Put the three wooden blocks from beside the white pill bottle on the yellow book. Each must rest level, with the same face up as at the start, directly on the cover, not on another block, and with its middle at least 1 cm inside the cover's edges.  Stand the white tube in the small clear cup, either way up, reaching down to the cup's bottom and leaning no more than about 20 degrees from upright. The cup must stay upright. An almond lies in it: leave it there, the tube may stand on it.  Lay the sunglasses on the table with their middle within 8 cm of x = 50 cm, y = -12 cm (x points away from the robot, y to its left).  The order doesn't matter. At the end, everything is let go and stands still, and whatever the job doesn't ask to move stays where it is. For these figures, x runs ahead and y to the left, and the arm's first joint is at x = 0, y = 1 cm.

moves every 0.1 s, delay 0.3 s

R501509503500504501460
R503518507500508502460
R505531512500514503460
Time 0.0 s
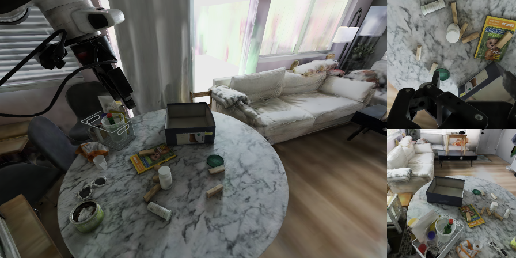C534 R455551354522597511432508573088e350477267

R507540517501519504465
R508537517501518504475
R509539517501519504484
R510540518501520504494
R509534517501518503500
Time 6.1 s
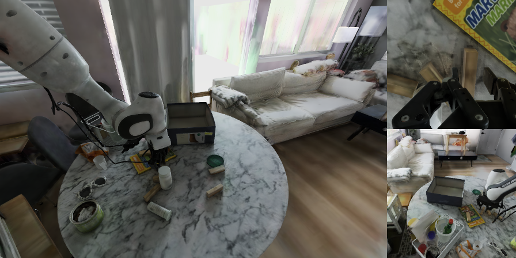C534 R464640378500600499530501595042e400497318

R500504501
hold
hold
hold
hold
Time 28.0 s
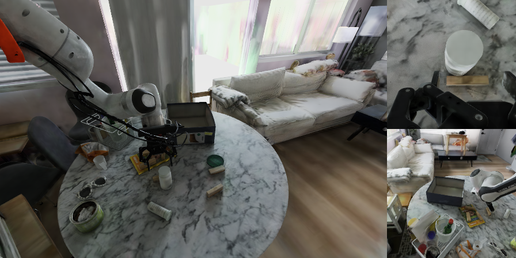C534 R468630364516583447405500470089e400501323

R497518498
R499523499
R501524499
R502523499
R503522499
R504519499
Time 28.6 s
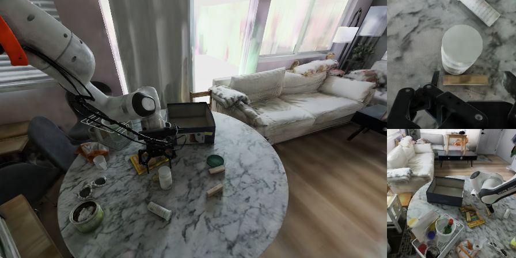C534 R467634364516583447405498469089e401503324

R504515500500502497500
R504513501500502497500
R505513501500502497500
R505514501500502497500
R506514502500502497500
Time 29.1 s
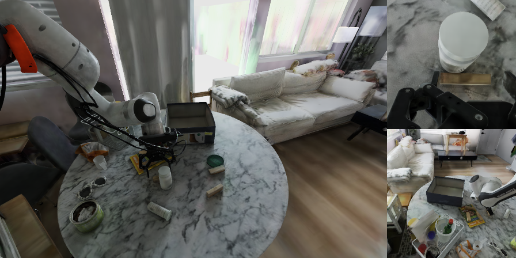C534 R466639363515583447405497468089e403505325

R506512502500502497500
R506509502500502496500
R507507502500502496500
R506506502500502496500
R506506502500502497500
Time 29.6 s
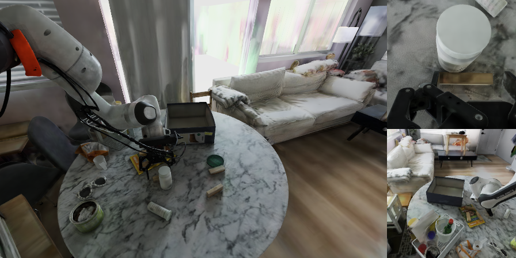C534 R466642363515583447405497468089e403506326

R506506502500502497500
R505505502
R503504502
R501502502
hold
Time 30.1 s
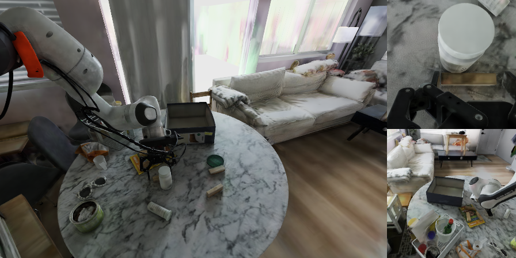C534 R467642363516583447405498469089e404507326

hold
hold
R500498499
R500499498
hold
